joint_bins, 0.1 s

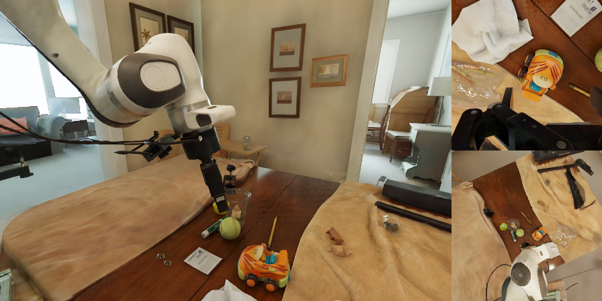R joints -20 -11 10 -149 -23 150 41, 465 -114 198, 17 -25 -95, 54 83 -12, 88. Camera 186 -444 440, 64 72 -27, 75 -66 0

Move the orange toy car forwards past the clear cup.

126 137 128 133 120 131 143 255
